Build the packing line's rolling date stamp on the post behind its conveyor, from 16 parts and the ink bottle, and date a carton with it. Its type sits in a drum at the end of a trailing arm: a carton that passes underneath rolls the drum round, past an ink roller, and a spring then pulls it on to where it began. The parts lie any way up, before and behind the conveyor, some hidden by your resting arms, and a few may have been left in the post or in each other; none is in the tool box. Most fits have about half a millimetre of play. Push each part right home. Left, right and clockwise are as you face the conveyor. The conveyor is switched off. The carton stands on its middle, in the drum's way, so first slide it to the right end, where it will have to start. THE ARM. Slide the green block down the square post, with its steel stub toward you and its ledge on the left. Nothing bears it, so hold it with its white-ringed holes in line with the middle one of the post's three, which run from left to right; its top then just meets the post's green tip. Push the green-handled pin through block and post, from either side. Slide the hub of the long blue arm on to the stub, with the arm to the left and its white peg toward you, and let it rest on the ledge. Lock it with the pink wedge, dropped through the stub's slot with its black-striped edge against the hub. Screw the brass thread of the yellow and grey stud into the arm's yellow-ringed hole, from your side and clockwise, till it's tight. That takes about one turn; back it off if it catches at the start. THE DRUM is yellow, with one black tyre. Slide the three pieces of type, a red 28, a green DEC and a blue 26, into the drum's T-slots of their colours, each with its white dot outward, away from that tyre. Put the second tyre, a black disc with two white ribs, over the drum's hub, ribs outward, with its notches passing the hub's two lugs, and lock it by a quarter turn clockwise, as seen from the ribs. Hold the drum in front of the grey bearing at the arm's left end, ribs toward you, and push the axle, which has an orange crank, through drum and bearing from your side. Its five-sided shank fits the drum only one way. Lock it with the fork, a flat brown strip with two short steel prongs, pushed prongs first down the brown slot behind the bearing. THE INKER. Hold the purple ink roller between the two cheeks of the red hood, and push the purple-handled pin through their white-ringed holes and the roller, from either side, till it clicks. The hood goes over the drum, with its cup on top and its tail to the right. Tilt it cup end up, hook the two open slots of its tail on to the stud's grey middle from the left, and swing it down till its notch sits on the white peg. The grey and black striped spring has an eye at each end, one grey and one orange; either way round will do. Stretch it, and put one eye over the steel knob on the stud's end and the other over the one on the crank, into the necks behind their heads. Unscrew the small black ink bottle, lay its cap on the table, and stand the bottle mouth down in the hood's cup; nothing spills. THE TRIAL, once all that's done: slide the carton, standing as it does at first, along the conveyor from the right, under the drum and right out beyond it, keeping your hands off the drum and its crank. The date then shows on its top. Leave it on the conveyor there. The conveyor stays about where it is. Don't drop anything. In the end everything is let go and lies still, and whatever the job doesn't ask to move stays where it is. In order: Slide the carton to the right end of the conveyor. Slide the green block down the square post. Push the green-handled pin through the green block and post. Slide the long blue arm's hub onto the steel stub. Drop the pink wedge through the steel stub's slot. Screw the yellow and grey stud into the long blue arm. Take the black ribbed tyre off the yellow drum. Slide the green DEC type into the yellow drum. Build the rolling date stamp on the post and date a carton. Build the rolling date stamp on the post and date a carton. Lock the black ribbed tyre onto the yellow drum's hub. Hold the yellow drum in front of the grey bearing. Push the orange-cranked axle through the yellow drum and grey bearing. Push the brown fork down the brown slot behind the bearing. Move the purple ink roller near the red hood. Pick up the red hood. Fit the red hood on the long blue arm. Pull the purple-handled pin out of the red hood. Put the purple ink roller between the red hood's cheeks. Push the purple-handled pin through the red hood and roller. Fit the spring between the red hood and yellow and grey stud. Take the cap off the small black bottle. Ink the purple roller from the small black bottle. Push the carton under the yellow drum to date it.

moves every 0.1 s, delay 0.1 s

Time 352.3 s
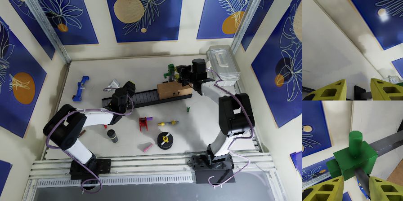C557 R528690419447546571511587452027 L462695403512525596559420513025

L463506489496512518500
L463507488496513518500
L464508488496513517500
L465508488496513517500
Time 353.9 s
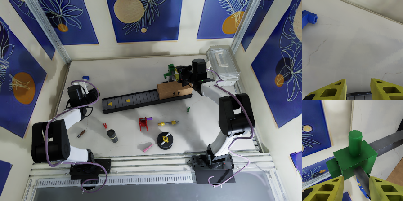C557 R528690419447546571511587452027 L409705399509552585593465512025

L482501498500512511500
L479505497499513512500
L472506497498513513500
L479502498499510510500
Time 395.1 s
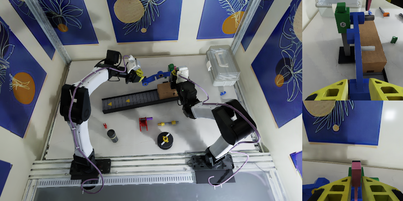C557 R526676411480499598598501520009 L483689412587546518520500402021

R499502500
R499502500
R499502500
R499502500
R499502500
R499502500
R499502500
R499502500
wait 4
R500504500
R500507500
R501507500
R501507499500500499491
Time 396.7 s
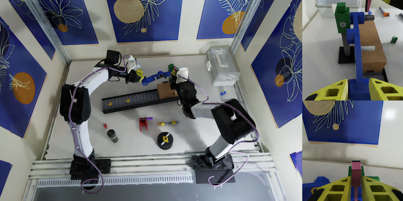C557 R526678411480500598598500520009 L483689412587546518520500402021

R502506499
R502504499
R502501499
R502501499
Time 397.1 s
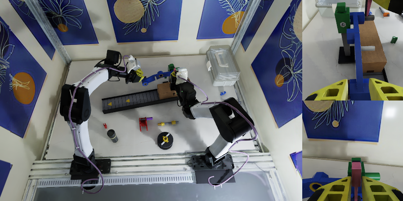C557 R526680411480501598598500520009 L483689412587546518520500402021

R502501499
R502501499
R502501499
hold
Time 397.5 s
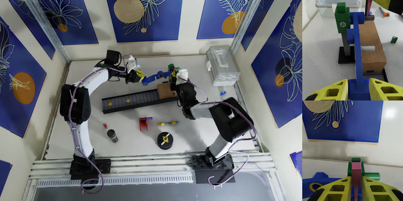C557 R526680411480500598598501520009 L483689412587546518520500402021

hold
hold
R500498500
R500498500
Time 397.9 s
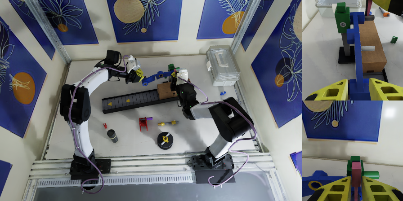C557 R526681411480501598598500520009 L483689412587546518520500402021

R500498500
R500498500
R500498500
R500498500
R500498500
R500498500
R500498500
R500498500
R500498500
R500498500
R500498500
R500498500
hold
R500498500
hold
R500501501
R500504502499499500491
R499505502
R500507502
R500509502
R500509502
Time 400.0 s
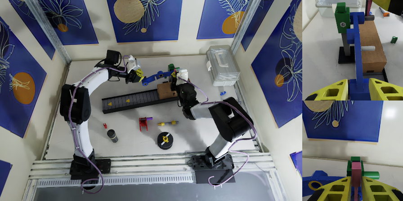C557 R526681411479500598598500521010 L483689412587546518520500402021

R500508502
R500507501
R500507501
R500507501
R500507501
R500507501
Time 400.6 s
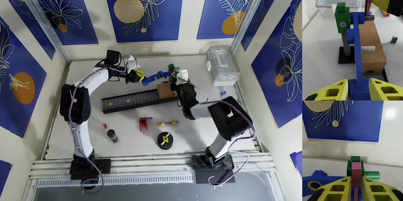C557 R526681411479500598598500521010 L483689412587546518520500402021

R500506501
R500506500
R500505501
R500505501
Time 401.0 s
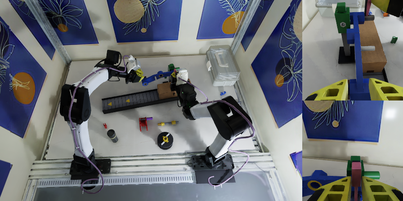C557 R526682411479500598598500521010 L483689412587546518520500402021

R500504500
R500504500
R500497500499500500491
R500489499500500500491
R499482498
R498475497498500499491
R499474497
R499475499503500501491
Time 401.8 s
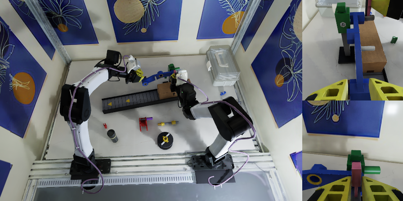C557 R526683411479505598598499522010 L483689412587546518520500402021

R499483499504500502491
R500489500503500502491
R500490501503501502491
R500490501503501502491
R500490501503501502491
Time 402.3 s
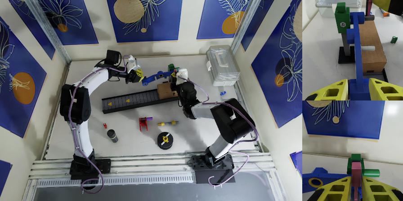C557 R526682411478505598598499522010 L483689412587546518520500402021

R500489500503501502491
R500488500504501502491
R500488500504501502491
R500488500504500502491
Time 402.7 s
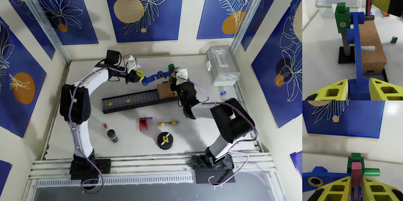C557 R526682411478505598598499522010 L483689412587546518520500402021

R500489500503500501491
R499491500
R500492500
R500493500
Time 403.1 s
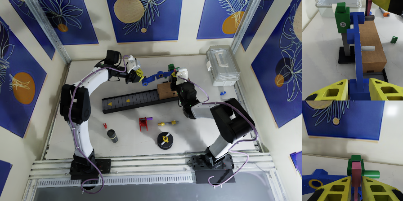C557 R526681411478503598598499522010 L483689412587546518520500402021

R500493500
R500493500
R500493500
R500493500
R500494500
R500495500
R500497500
hold
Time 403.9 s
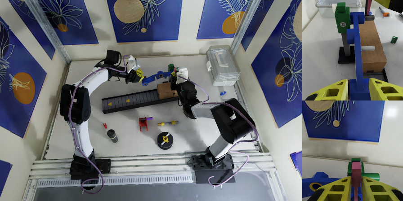C557 R526679411478502598598499522010 L483689412587546518520500402021

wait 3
R500503500
R501505500500501500491
R501505500
R500505500
R500507500
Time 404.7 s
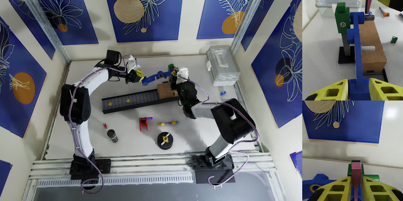C557 R526679411478501598598500522010 L483689412587546518520500402021

R500507500
R500508500
R500508500
R500509500
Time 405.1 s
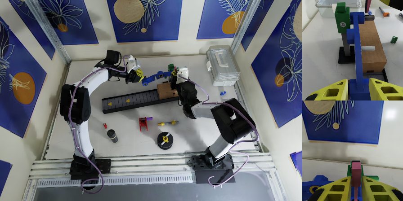C557 R526678411479500598598500521010 L483689412587546518520500402021

R500510500
R500510500
R500510500
R500509499
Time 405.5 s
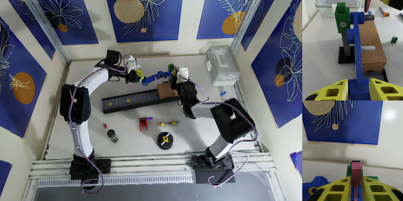C557 R526678412479500598598500521010 L483689412587546518520500402021

R500507499
R500506499
R500505499
R500505499
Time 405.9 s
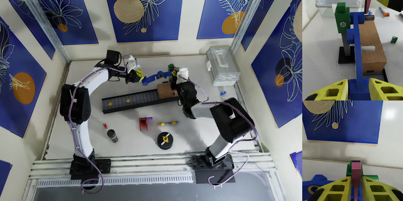C557 R526679412480500598598500520010 L483689412587546518520500402021

R501504500
R501502500
hold
hold
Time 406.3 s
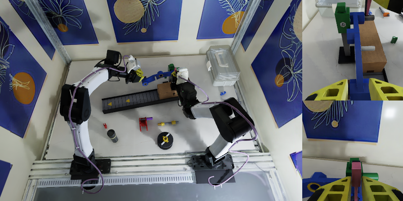C557 R526680411480501598598500520010 L483689412587546518520500402021

hold
R498501499
R497502499500499500491
R498503499
R498504499
R498505499
R498507500
R499509500
R501511501
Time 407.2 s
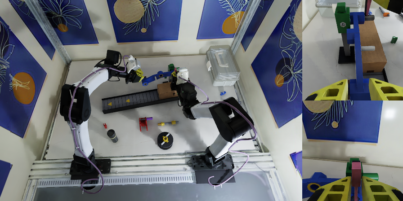C557 R526680411480500598598500520010 L483689412587546518520500402021

R501511501
R500511501
R498511501497499499491
R498511500497499499491
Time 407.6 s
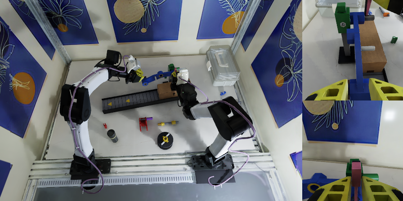C557 R527680411480498598598501520010 L483689412587546518520500402021

R498511501497499499491
R498511501497499499491
R499511501497500499491
R499511501496500498491
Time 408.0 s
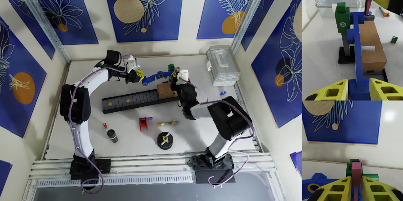C557 R527680411480497598598501520010 L483689412587546518520500402021

R499510501496500498491
R498511501496499498491
R499503500498500499491
R500495500499500500491
R498487498498499499491
R496480496496499498491
R497484497497499498491
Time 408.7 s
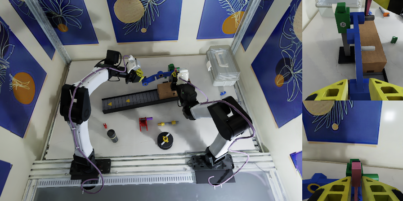C557 R527680411480498598598500520010 L483689412587546518520500402021

R499487498
R498490500
R499493501
R499494501
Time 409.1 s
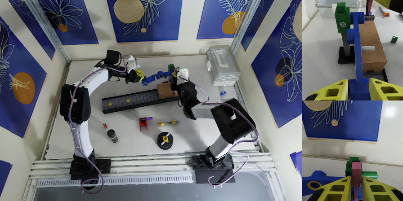C557 R527680411480502598598499520010 L483689412587546518520500402021

R499494501
R499494500
R499494500
R499494500
R499494500
R499494500
R499494500
R499494500
R499494500
R500495501
R500495501
R500495501
R499495500
R499495500
R500495501
R500495501
R500495501
R499495500
R500495500
R500495500
R500495501
R499496500
R499496500
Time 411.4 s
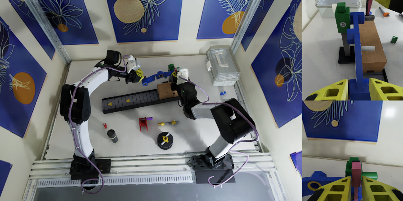C557 R527680411480502598598499520010 L483689412587546518520500402021

R500497500
R500498500
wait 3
R498501500
R496503499
R495504499
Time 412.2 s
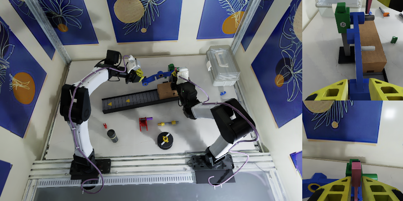C557 R527679411480500598598499520010 L483689412587546518520500402021

R495506499
R496506499
R497505499
R498504499
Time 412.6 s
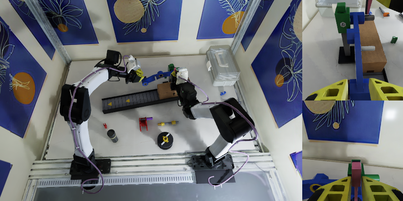C557 R526679411479500598598500521010 L483689412587546518520500402021

R498505499
R498505499
R499504500
R501503500
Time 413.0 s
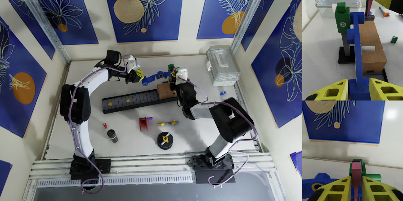C557 R525680411478500598598500522010 L483689412587546518520500402021

R502501500
hold
hold
hold
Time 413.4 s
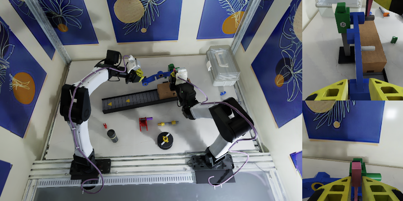C557 R525680411479500598598500521010 L483689412587546518520500402021

hold
R503502501
R506502501
R505502501
R503502500
R503502501
R503502501
R503502500
R503502500
R502502500
R501502499
R500502499
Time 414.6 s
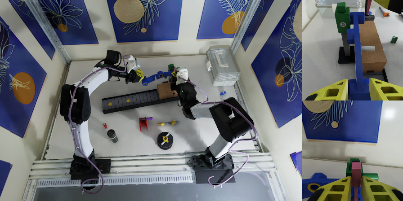C557 R526680411480500598598499520010 L483689412587546518520500402021

R499502499
R499502499
R499502499
R500502499
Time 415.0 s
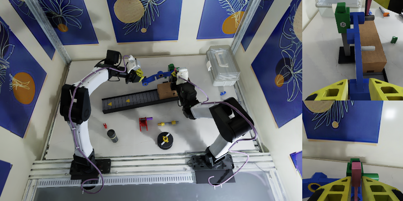C557 R526680411479500598598499521010 L483689412587546518520500402021

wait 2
R498501499
R497501499
R497502499
R497502499
R498503499
R499504500
R499506500
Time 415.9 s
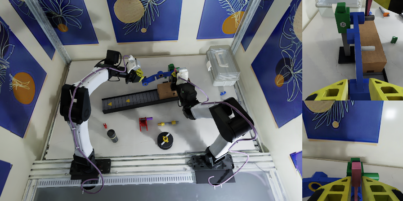C557 R526680411479500598598500521010 L483689412587546518520500402021

R499508500
R499510501
R501512501
R500512501
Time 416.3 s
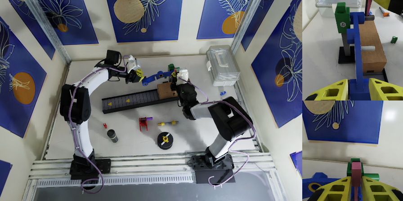C557 R526680411479498598598500521010 L483689412587546518520500402021

R499510500
R500504501
R500501500
hold
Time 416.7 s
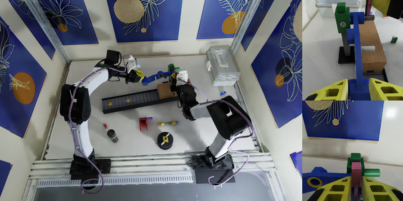C557 R526683411479500598598499521010 L483689412587546518520500402021

R500505501
R500508501
R500512502499501500491
R500512501
R500510502
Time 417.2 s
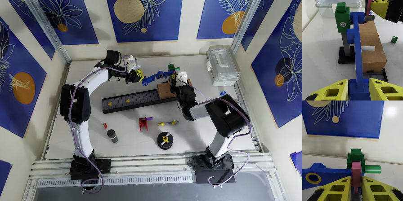C557 R526686411479501598598499521010 L483689412587546518520500402021

R500510501499501501491
R501514501497501499491
R501521500494501497491
R501527499491501496491
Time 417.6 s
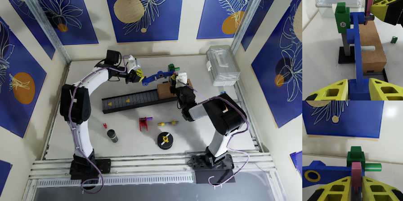C557 R526687411479500598598499521010 L483689412587546518520500402021

R502531498489501495491
R502535498488501494491
R503541497485501493491
R503547496483501492491
R504553495481501491491
R504553495481501491491
R504553495481501491491
R504553495481501491491
R504553495481501491491
R504550495482501492491
R504550495482501492491
R503542496485501493491
R502534497488501495491
R502525498491501496491
R501519500493501497491
R501511501496501499491
R500502502499501500491
R500503501
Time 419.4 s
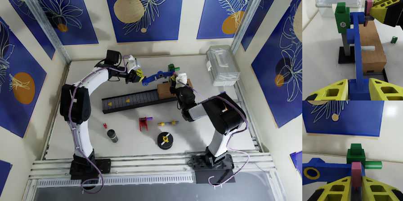C557 R526688411479501598598499521010 L483689412587546518520500402021

R500503501
R500503501
R500503502
R500503501
R500503501
R500503501
R499503501
R499503501
R500503501
R500503502
R500503502
R500503501499500500514 L507500486500500504523
R500503501499500500512 L514500473499501508523
R500503501499500500510 L514500470499501509513
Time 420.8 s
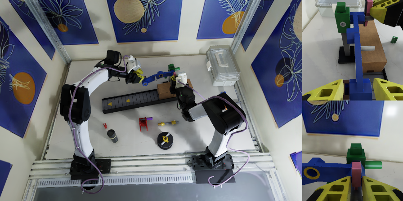C557 R526689412479502598598499521016 L484690412587547518520500402037

R501495493 L516498463499501511500
R502489485503500502500 L514497461500500513500
R503489480503500502500 L511502460499499514500
R511483474501501503500 L512508459498498514500
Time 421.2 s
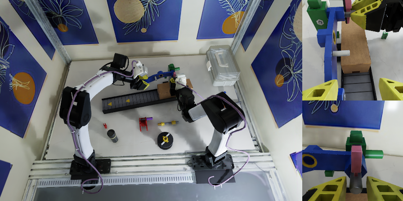C557 R527694410479507598598497521021 L491691401583555514516500401044

R517475471500502503500 L511513459497498515500
R522473470499503503500 L508514462497497514500
R529478474494504502500 L508515463498497514500
R535489478488505501500 L507516463498497514500
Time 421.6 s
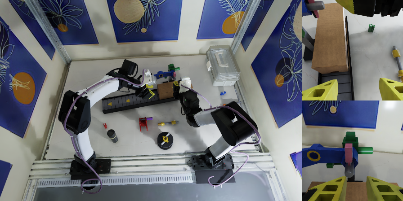C557 R531688402480508598598499520021 L497696389576565510514499401044

R537496481485506499500 L506514465499497514500
R538502481482505498500 L506516465499497514500
R536505480480504498500 L505517465500497514500
R533502481481502499500 L503517466500496513500
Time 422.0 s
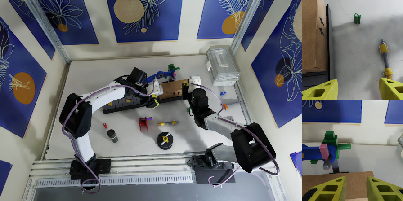C557 R544686397489521597599500511021 L503703377567574507512498401044

R531494479483502500500 L503519467500496513500
R530492477483501501500 L504520469500496513500
R529493476483501501500 L504519473501496512500
R529492473483501501500 L503521476501496511500
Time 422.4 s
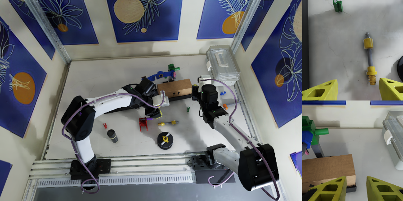C557 R557685392497538592600500504021 L507710366558581504511498401044

R528492470483501501500 L501524479501496510500
R525491470484500501500 L500525483501496509500
R526489470485500501500 L499519491501496507500
R524489471485499501500 L499513499502497504500
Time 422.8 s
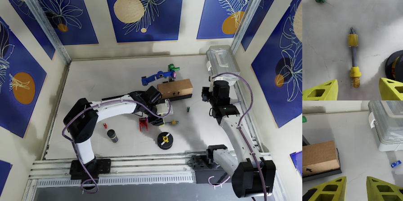C557 R569684385503554584600501495021 L509715357551586503511497401044

R520489473487498500500 L498509504502497503500
R512490478491496500500 L498508505502497503500
R507492482492495500500 L498508504502497502500
R506492485493495500500 L498508504502498502500
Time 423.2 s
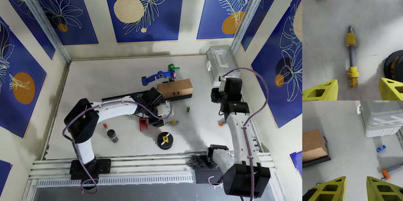C557 R578683379507566575599501490021 L509716357550587504512498401044

R506489489495496500500 L498507502
R504489491497496499500 L499505501
R503489493498495499500 L500503500
R502489494499496499500
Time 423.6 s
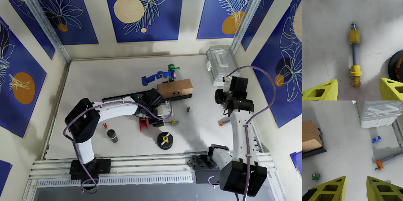C557 R581683375507572569599501489021 L508718358548587506514499401044

R503488495500496499500
R503487495500496499500
R502487496501496500500
R500487498502496500500
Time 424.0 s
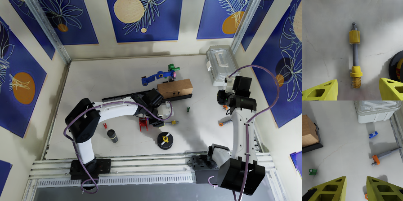C557 R584683373508575566599500488021 L509718358549587507514500401044

R497488500503496500500
R496488501504495499500
R496487501504496499500
R496487502504496499500
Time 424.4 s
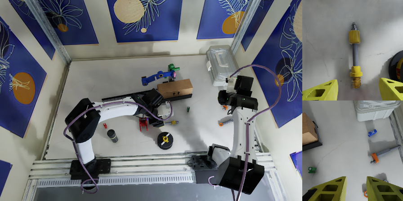C557 R584683373507576565599500489021 L509718358548587507514500401044

R497488501504497499500
R498491501503498499500
R499495499
R499496499
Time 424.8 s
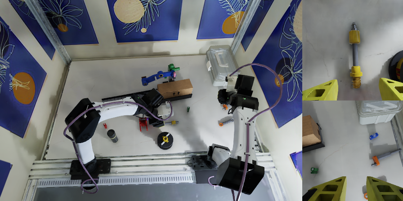C557 R583681373505575566600500492021 L509718358548587507514500401044

R500497499
hold
hold
hold
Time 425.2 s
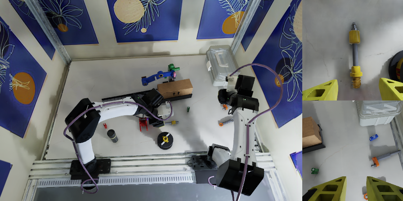C557 R583680373506574567600500492021 L509718358548587507514500401044

hold
L506512501
L512522502
L512523502
L513521503
L513514505501498498500
